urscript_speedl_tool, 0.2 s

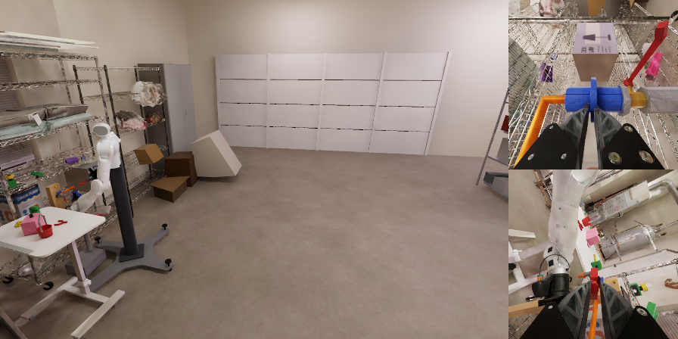R -1494 927 2171, -22 16 -96, -40 -92 -6, 13. L -1631 1093 2169, -60 0 80, 0 100 0, 9. Camera 1026, 0 35 94, 100 0 0

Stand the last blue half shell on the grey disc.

speedl(in_tool([0.000, 0.000, 0.000, 0.00, 0.00, 0.00]), a=5) # right
rq_move(255) # right
speedl(in_tool([-0.005, 0.000, -0.005, 0.00, 0.00, 0.00]), a=5) # left
rq_move(255) # left
